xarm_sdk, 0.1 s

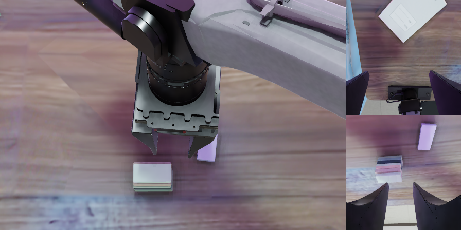R 193 -35 84, -1 0 -100, -8 -100 1, 35. L 274 359 306, 45 1 -89, 3 -100 0, 87. Camera 0 -28 708, 34 -1 -94, 1 -100 1
right.set_servo_cartesian([193.2, -34.9, 84.2, 179.7, 0.6, -4.6])
right.set_gripper_position(338)
left.set_servo_cartesian([274.3, 359.0, 306.3, 179.8, -26.8, 2.1])
left.set_gripper_position(850)

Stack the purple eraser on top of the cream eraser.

right.set_servo_cartesian([209.7, -56.7, 74.0, 181.3, -0.3, -4.9])
right.set_gripper_position(332)
left.set_servo_cartesian([274.4, 359.0, 306.5, 179.8, -26.9, 2.1])
